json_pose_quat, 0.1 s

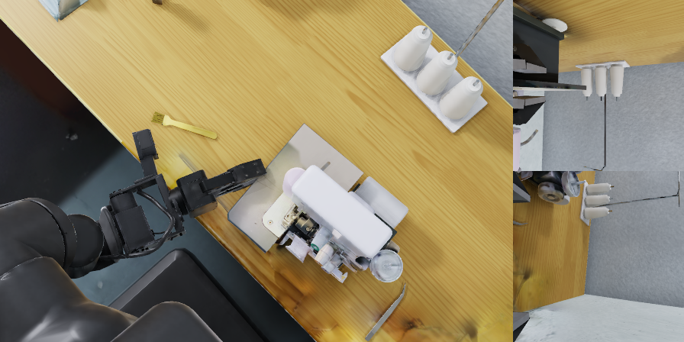R 252 -226 169, 95 15 -28, 16 -99 2, 107. L 303 177 104, 94 -33 -6, 4 -4 100, 27. Camera 165 18 1053, 15 16 -98, 74 -67 0
{"right": {"position": [0.252, -0.226, 0.169], "rotation": [0.043, -0.797, -0.070, -0.599], "gripper": 0.107}, "left": {"position": [0.303, 0.177, 0.104], "rotation": [0.555, 0.597, 0.413, 0.405], "gripper": 0.027}}

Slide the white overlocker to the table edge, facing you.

{"left": {"position": [0.298, 0.176, 0.103], "rotation": [0.560, 0.595, 0.410, 0.406], "gripper": 0.028}}
